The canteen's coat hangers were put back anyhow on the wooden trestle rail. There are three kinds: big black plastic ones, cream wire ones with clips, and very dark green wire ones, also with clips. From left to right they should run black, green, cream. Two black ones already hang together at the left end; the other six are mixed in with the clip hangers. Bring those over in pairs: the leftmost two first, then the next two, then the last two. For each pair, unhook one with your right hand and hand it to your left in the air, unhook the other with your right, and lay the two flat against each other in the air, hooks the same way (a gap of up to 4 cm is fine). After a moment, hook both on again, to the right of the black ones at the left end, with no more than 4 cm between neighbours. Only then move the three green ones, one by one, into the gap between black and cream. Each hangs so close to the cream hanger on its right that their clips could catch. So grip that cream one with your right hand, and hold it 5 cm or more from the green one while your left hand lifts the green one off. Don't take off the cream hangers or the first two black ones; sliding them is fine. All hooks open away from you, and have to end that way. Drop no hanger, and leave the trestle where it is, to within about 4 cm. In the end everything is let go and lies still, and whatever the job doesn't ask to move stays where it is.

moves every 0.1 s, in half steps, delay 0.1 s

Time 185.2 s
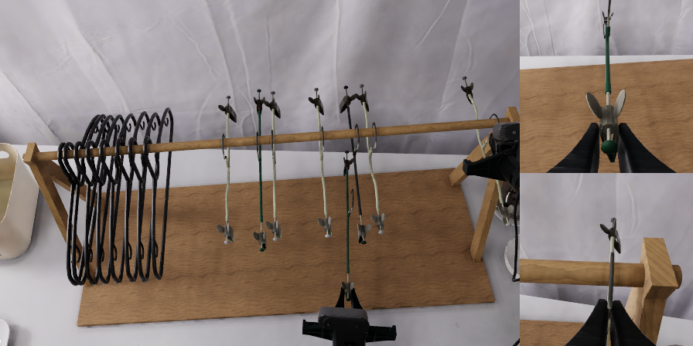C556 R591687385494540591600501507002 L520738336508523597600501492012

L432502498500494496490
L432498498502494496490
L426496498
L413496497502494498490
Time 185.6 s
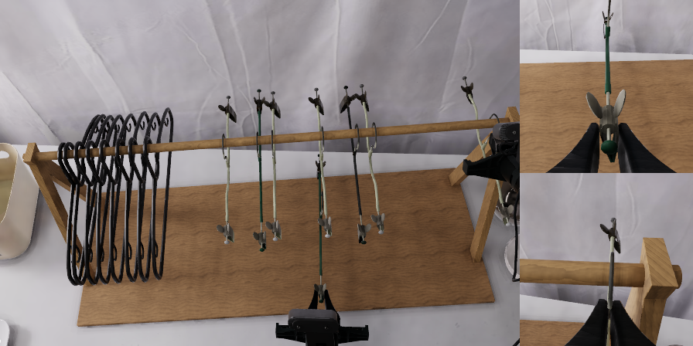C556 R591687385494540591600501507002 L510738336506525597600499494012

L432496500
L432494498502494498490
L423492496502494498490
L411490497502494498490
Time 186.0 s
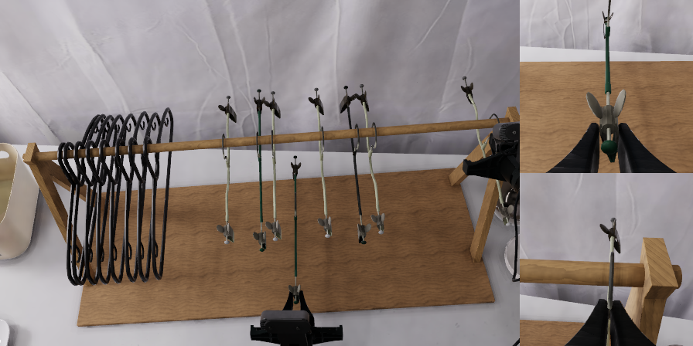C556 R591687385494540591600501507002 L496737335503525597600498497012

L430492500
L432492500502496498490
L428490498504496498490
L413490497
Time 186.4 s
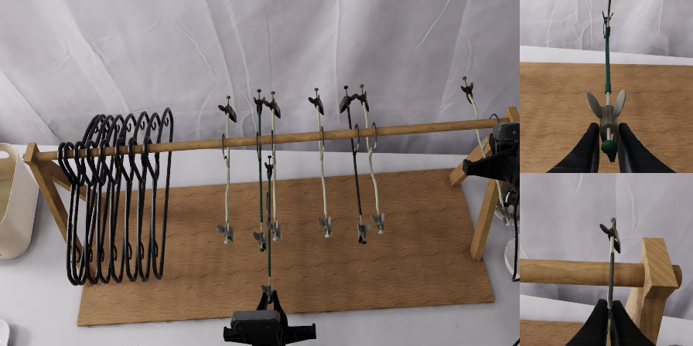C556 R591687385494540591600501507002 L486735335501525597600497500012

L432492498
L434486499504496500490
L428482500506496500490
L416478499508496499490
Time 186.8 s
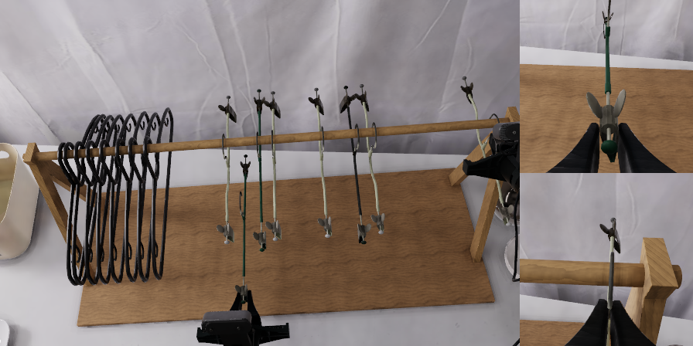C556 R591687385494540591600501507002 L474733335500525597600496501012

L436484499506498500490
L438476499508498499490
L434468499512498501490
L422462499512498501490
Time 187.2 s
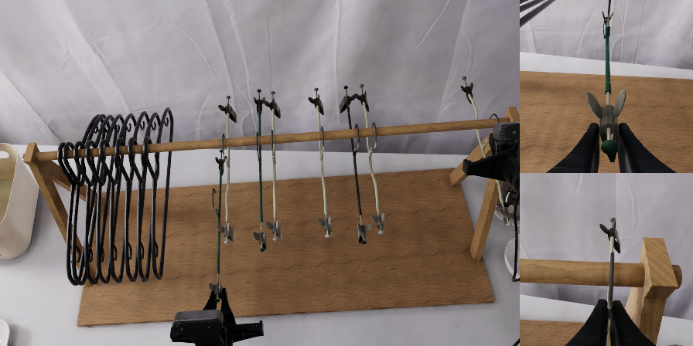C556 R591687385494540591600501507002 L461729335498521598600495503012

L440472497510500501490
L444444497512500503490
L442420497514502503490
L453400496510500505490
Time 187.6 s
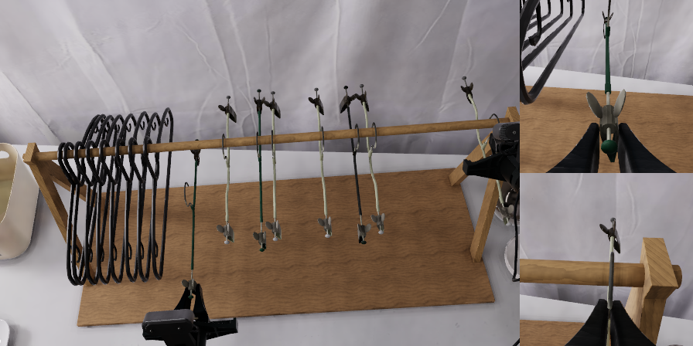C556 R591687385494540591600501507002 L452721335498516599600494503012

L473398494507500507490
L492418497500500506490
L494432499
L494464500
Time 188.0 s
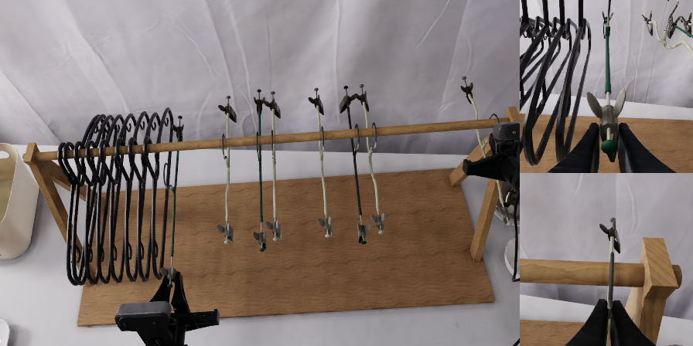C556 R591687385494540591600501507002 L447705334499511599600495502012

L496484500
L496498502
L498498504
L498496504
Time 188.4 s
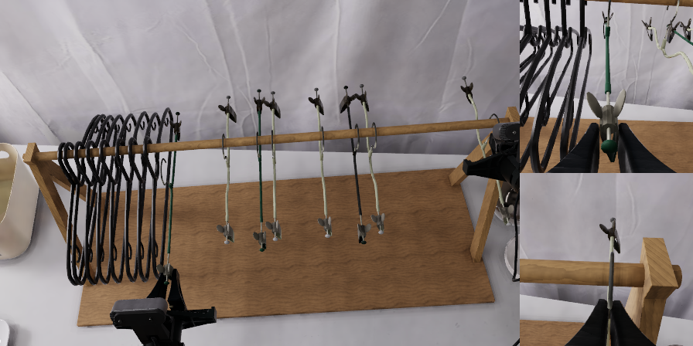C556 R591687385494540591600501507002 L447702334499513599600496502012

L498496504
hold
hold
hold
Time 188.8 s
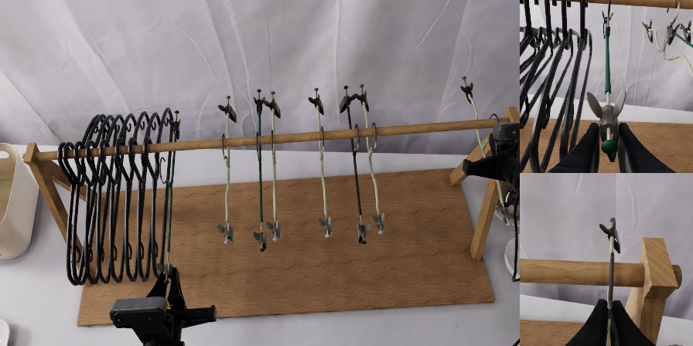C556 R591687385494540591600501507002 L447702334498512599600495502012

hold
hold
hold
hold
hold
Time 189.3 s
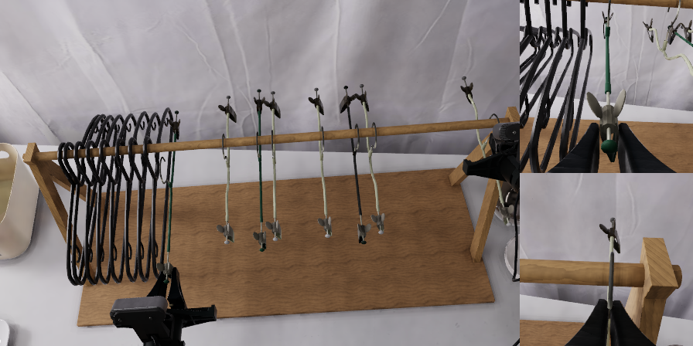C556 R591687385494540591600501507002 L447702334498512599600495503012

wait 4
R500500500500500500520 L500486504
R500500500500500500520 L501474510500498502490
R502492482500500500514 L501468518
R503484462 L504470524
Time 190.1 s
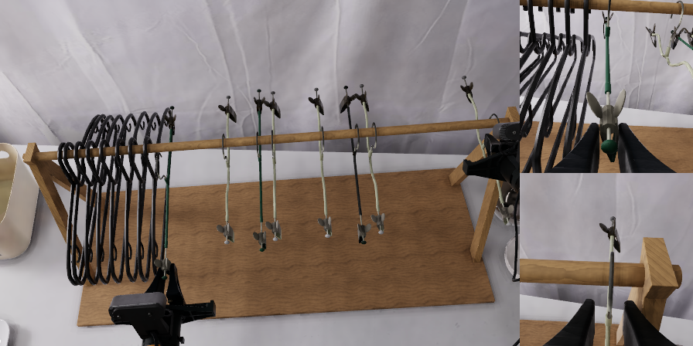C556 R590688385493541591600501507021 L446698336496511599600496505012

R501472440 L504486530
R498464426 L507500536
R495470442 L508508527
R469478460 L510508525
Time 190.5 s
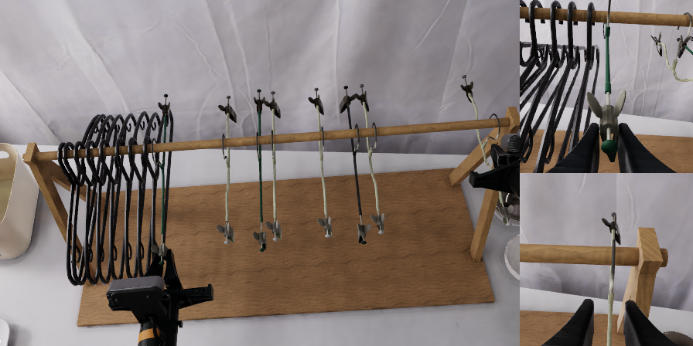C556 R590683376493541591600502506021 L445696340494512599600497506012

R444484473 L510510525
R442490479498502498500 L510510521
R431488490 L510516519
R425488496 L509520517
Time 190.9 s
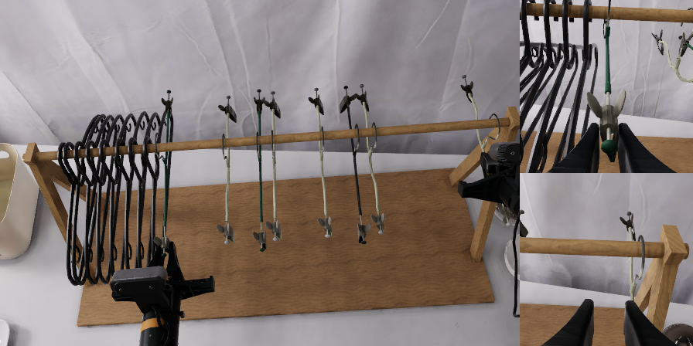C556 R583681371493542591600501507021 L446698344495512599600497506012

R440492501 L509518513
R436494503 L507520511
R428494506 L503524510
R444494505 L501522508
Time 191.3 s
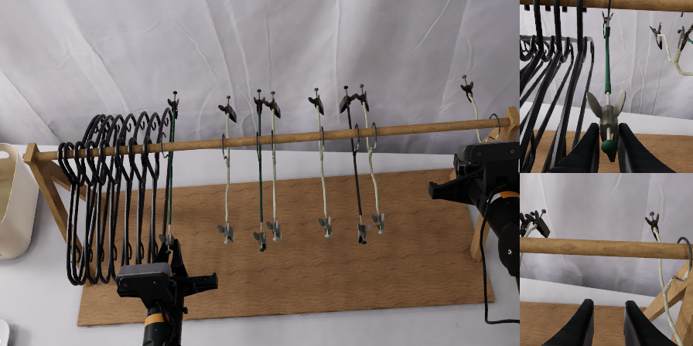C556 R571680371494543590600501506021 L447701347496513599600497504012

R436494505506502500500 L500526504
R428494508508500499500 L502530504
R445494509508502499500 L502524502
R435500511506500500500 L500516498
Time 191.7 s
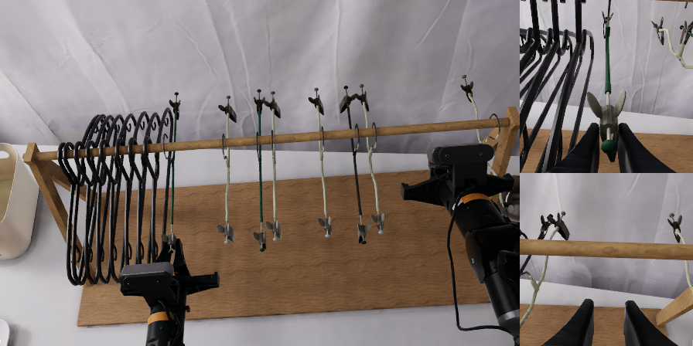C556 R561680370495542591600500505021 L447705349496512599600497504012

R423506512506500500500 L500508496
R439506513 L500506496
R433508512506498500500 L500506496500500500514
R429508510506498500500 L500506496500502500512
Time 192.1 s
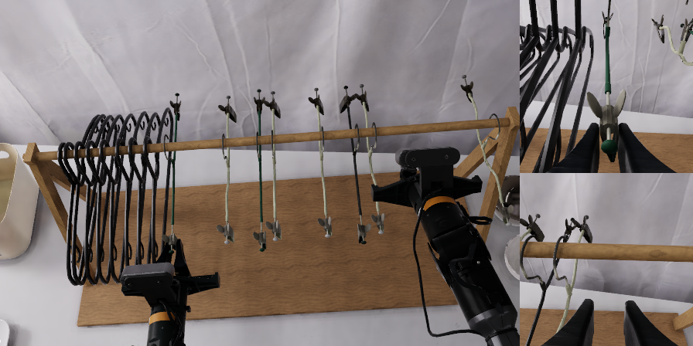C556 R549681371495540592600500505021 L447705349496512599600497505014

R433508510506500500500 L502504480500502500509
R436508507506500500500 L503506462
R460506507 L504500452
R480504506 L504496452
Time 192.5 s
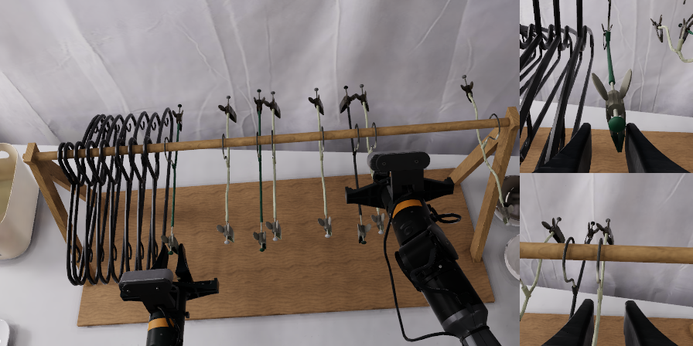C556 R539682372495537593600501505021 L447705345497511599600497504023

R492504505 L502496458
R496502504 L501498464
R496504504 L500500474
R496504504 L500502478
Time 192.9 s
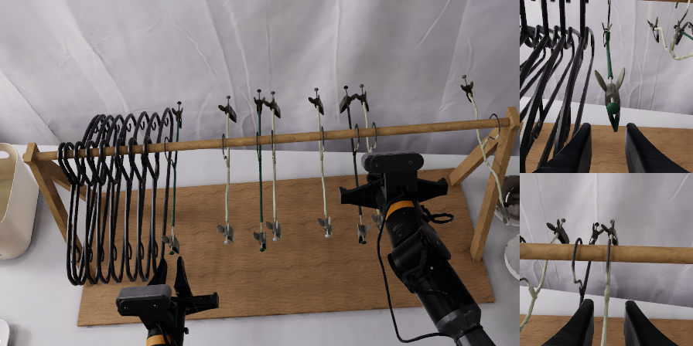C556 R539682372495537593600501505021 L447704340496511599600496504023

R496504502 L502502480
R496502502 L502502478
L502502478
L502502478
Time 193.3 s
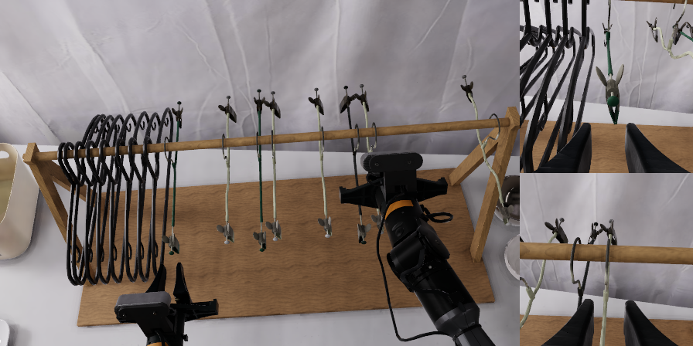C556 R539682373496537593600500505021 L447704336496511599600496504023

L500504482
L501504488
L501504492
L502504496
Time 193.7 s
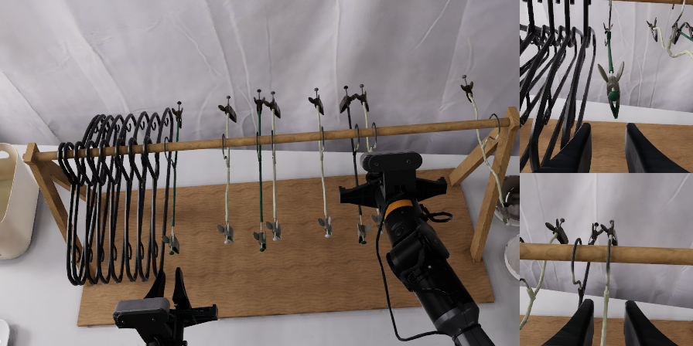C556 R539682373496537593600500505021 L447704335496510599600496504023

L502504496
L502504496
L502504496
L502504498
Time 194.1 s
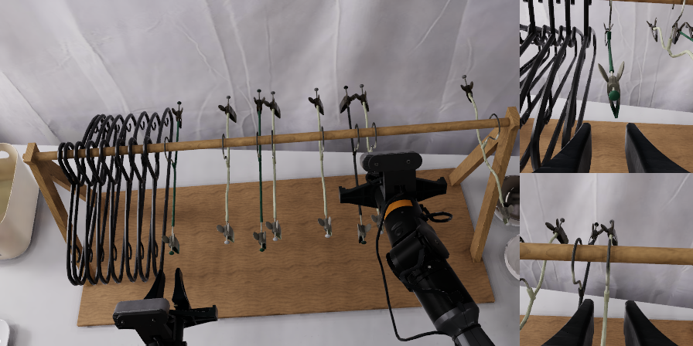C556 R539682373496537593600500505021 L447704334496511599600496505023

L504504498
L504504500
hold
hold
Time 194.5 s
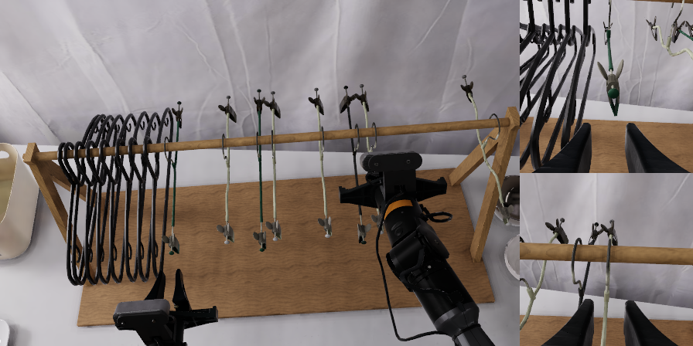C556 R539682373496537593600500505021 L447704334496511599600496504023

hold
hold
hold
R499506516500498500500 L520498504500502500505
R497514530 L543496508500504500505
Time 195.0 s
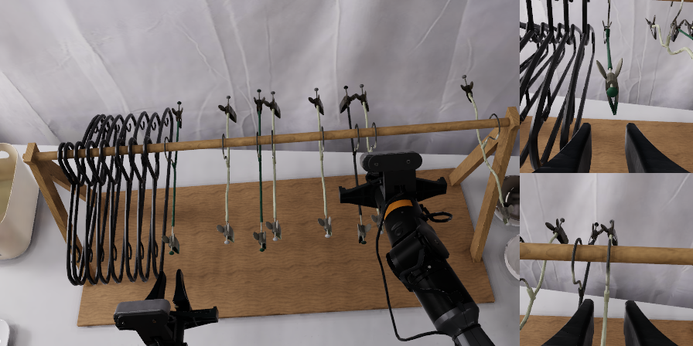C556 R539682373496537593600500505021 L447704334497512599600496504024

R494520543 L567492512498506502500
R496520548500496500500 L578486516500506502500
R499514542 L569486514
R501508534 L571488514500504502500
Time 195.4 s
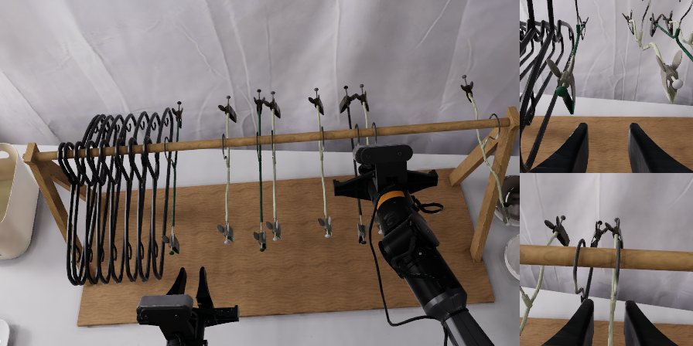C556 R537686379495538592600499506021 L458705335501514599600497499027

R500502528 L577486512
R502500524 L579486511500504502500
R503498516502498502496 L581488509
R505498510 L583488507500502502500
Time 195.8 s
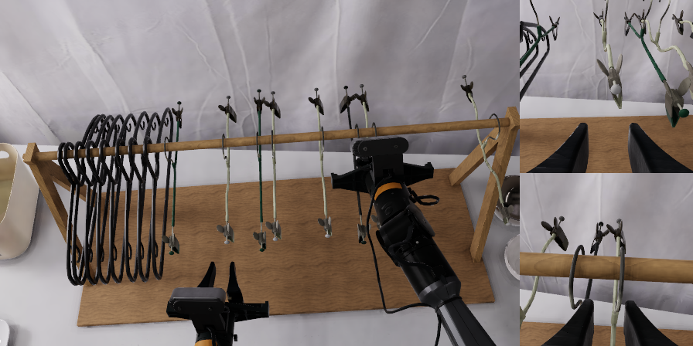C556 R537688383494538592600499506020 L471704337505515599600498495027

R504496506 L577490506500502502500
R504494504504500502482 L577490504500502502500
R502494504504500502482 L580490501500502502500
R502494504504500502494 L580490501
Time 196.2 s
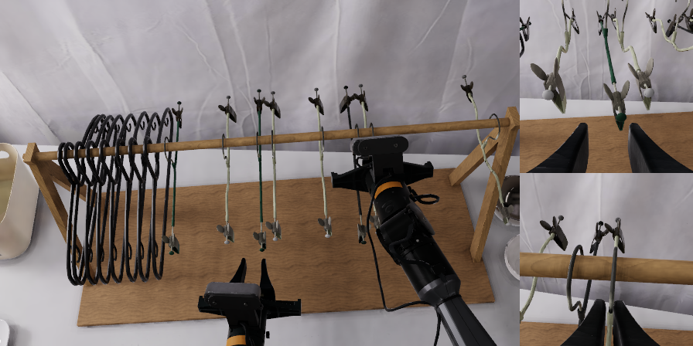C556 R537688384494538592600499506004 L484703337507516598600499493027

R512496503 L582492499500502502500
R522498502 L584492499
R528498502 L584492499500502502500
R532498499 L586492497500502502500
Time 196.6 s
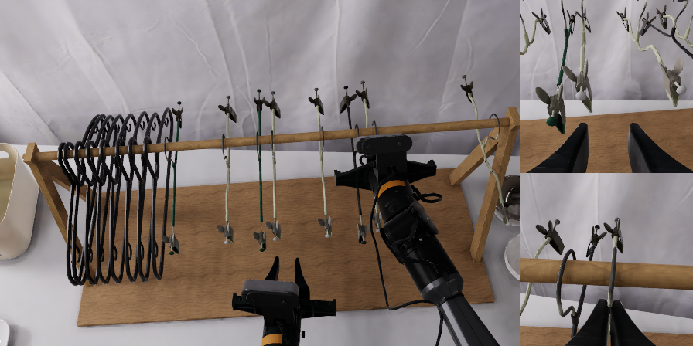C556 R539688385494536593600500507002 L500702337510517598599500490027

R538498497 L586494495500502500500
R542498497 L586494495502502500500
R542498497 L584496493502502500500
R540498497 L578496494502502502500
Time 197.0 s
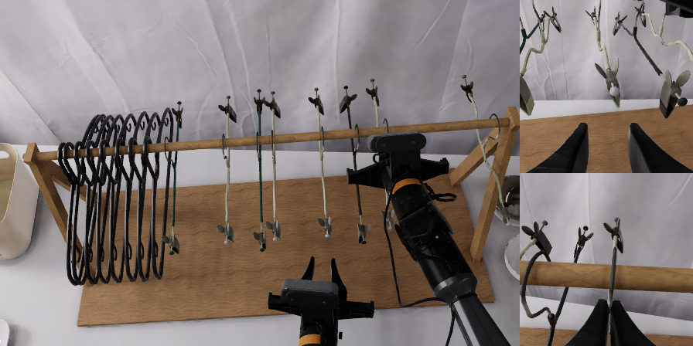C556 R544688385494536593600500507002 L513702336512517598599500488027

R534498495 L568496492
R524498496 L548494496500500500500
R522498496 L538494497
R522498496 L532494497500500500500
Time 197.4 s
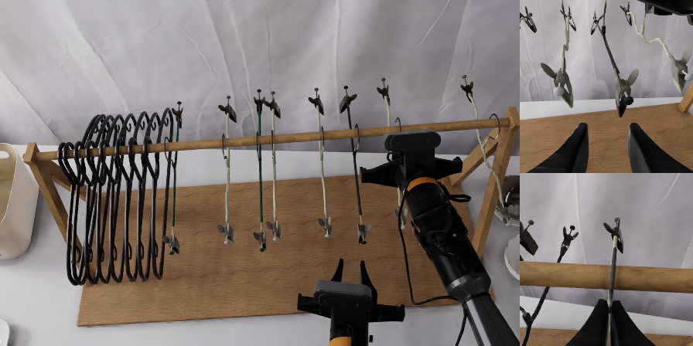C556 R549688385494536593600500507002 L525702335514518597599501486027

R524500494 L530496496
R522500494 L526496496
R518500495 L520496498
R518500497 L512496499
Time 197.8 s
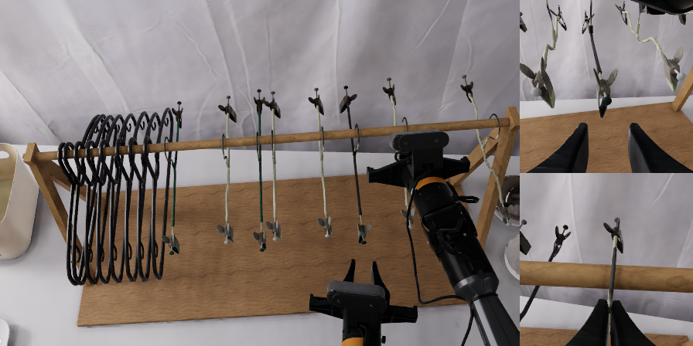C556 R552688385494536593600500507002 L529702334514518597599501485027

R520500496 L506496500
R522500496 L502496500
R520500494 L502494500
R514502495 L502494500
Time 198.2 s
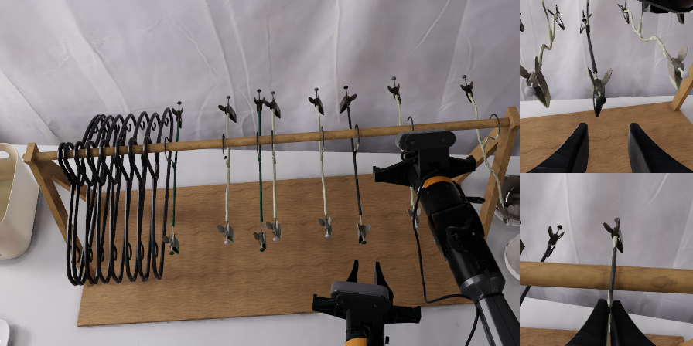C556 R554688385494536593600500507002 L529702334514518597599501485027

R508500495 L502496500
R506500496
R506500496
R506500496
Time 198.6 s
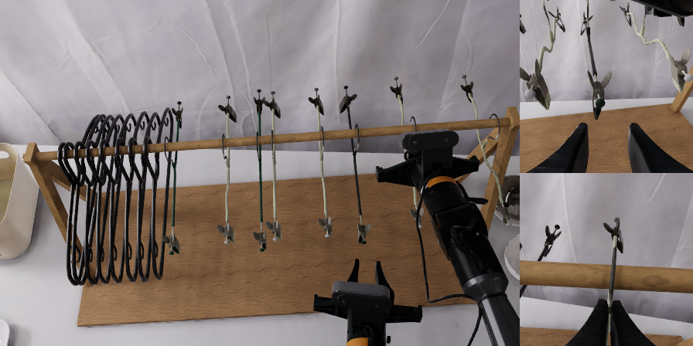C556 R555688385494536593600500507002 L530702334514517598599501486027

R504500496
R504500496
hold
hold
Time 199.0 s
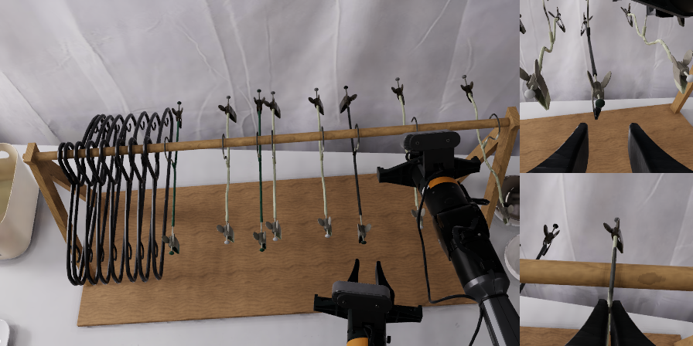C556 R556688385494537593600500507002 L530702334514517598599501486027

hold
hold
L500502518500494500500
L497506534498486498500
L495510559500480500500
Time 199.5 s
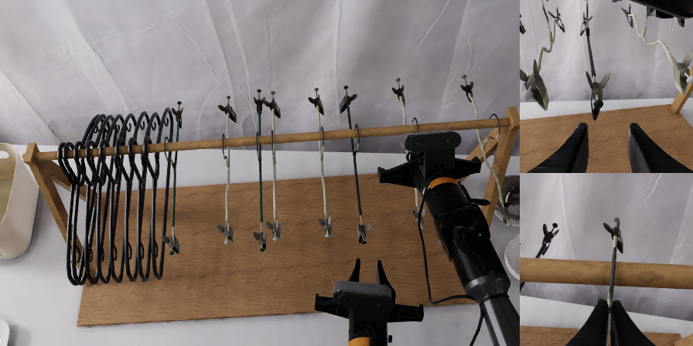C556 R556688385494537593600500506002 L531702335513517598599501487027

L490512573500476502500
L487508561500482502500
L488506551500490502500
L492504547
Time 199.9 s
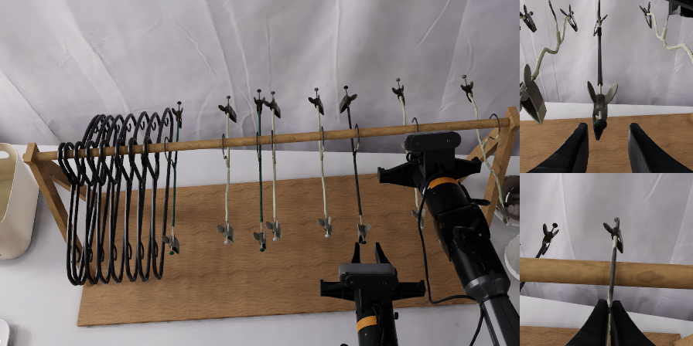C556 R556688385494537593600500506002 L531704344503518598600501497027

L495502535
L498502522500500500495
L501500510500502500495
L503500508
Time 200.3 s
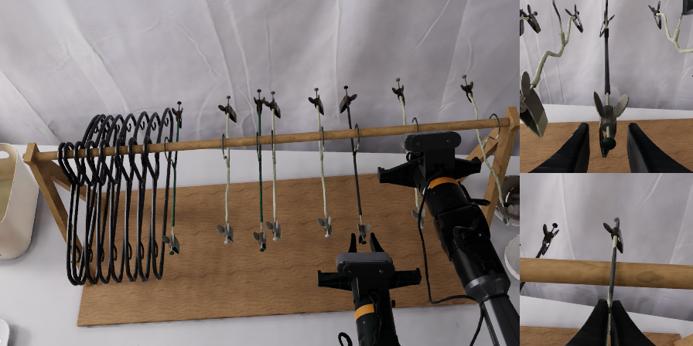C556 R556688385494537593600500506002 L530704348500517598600501499024

L502500506
L500500506
L500498506
L499498506500500500477
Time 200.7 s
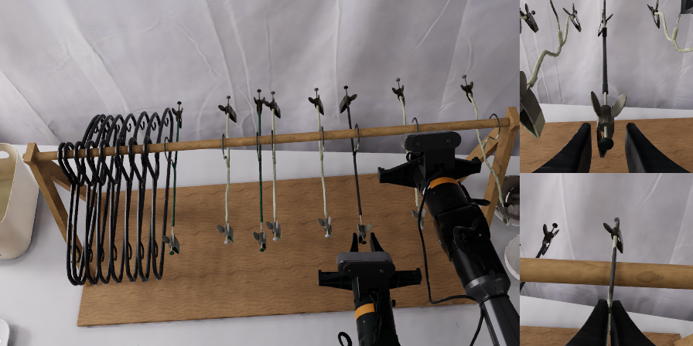C556 R556688385494537593600500506002 L530705349501518598600501498023

L500498502500500500477
L500498502500500500489
L500498500500500500489
L500498500500500500489
L500484498
L500472496
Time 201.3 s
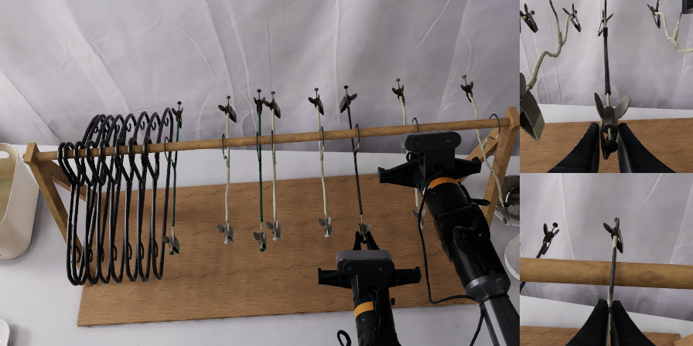C556 R556688385494537593600500506002 L530705349501518598600502498012

L499460492
L497450486502500498490
L497458488
L495468490
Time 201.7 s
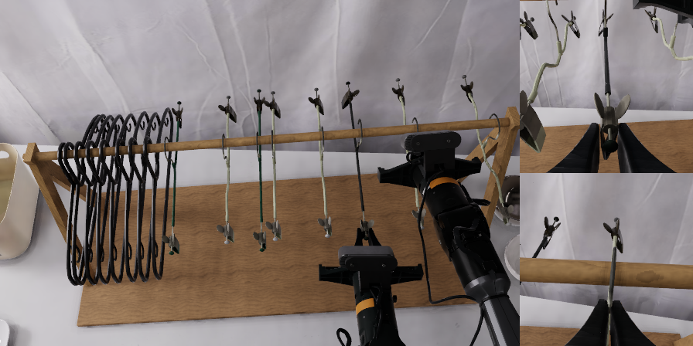C556 R556688385494537593600500506002 L530701349502518598600503498012

L495482492
L495486492
L495486492
L495486492
L497488492
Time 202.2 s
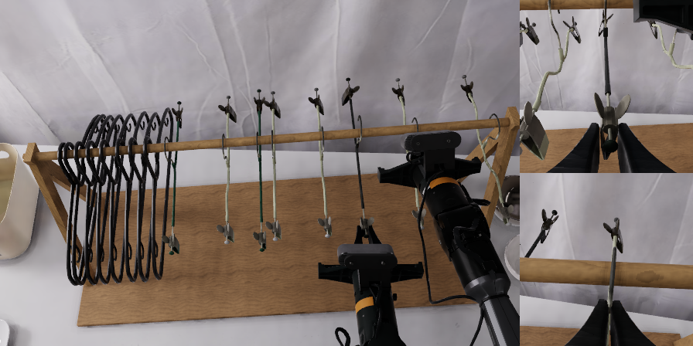C556 R556688385494537593600500506002 L530699349502518598600502498012

L500492494
L500496496
hold
hold
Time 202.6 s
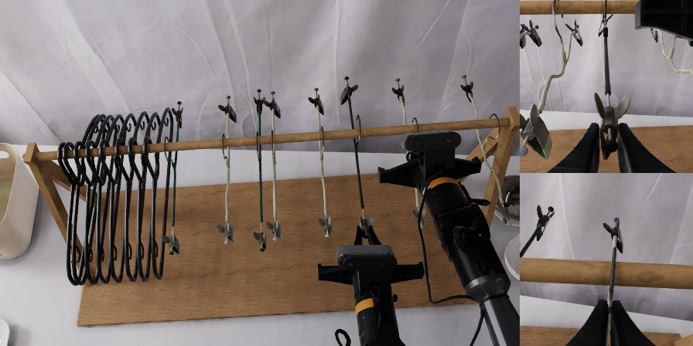C556 R556688385494537593600500506002 L529697348501517599600501498012

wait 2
L499490492
L499478484502502500490
L496474470502504500490
L493478462500506500490
L490492457500508502490
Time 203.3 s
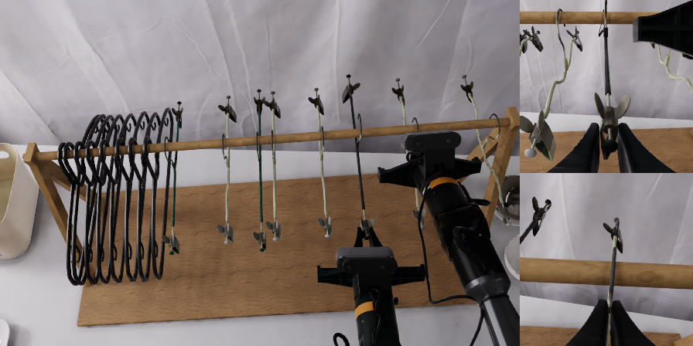C556 R556688385494537593600500506002 L529694345503517599600500497012

L488502457500508502490
L493530468500508502490
L498550478500508502490
L501572488500508500490
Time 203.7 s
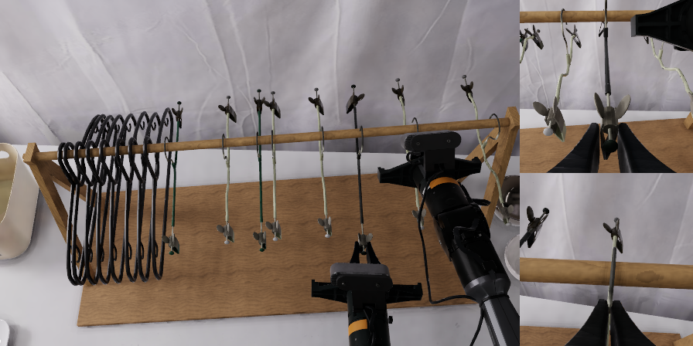C556 R556688385494537593600500506002 L527694338506517598600501493012

L505586492500508500490
L508568495500506500490
L507574493500504500490
L503586494498502498490
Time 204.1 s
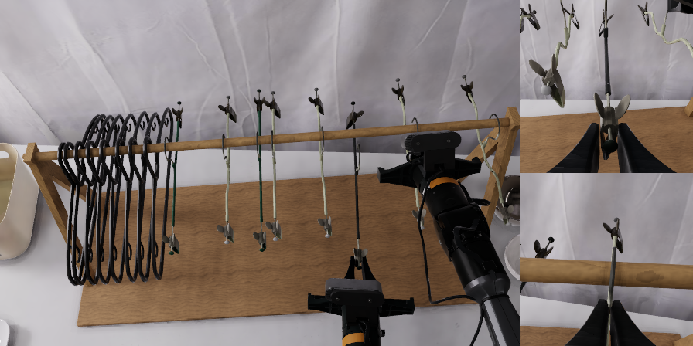C556 R556688385494537593600500506002 L526705337508517598600501492012

L499596492
L487600493494500499490
L475598494494498500490
L469594495494498500490
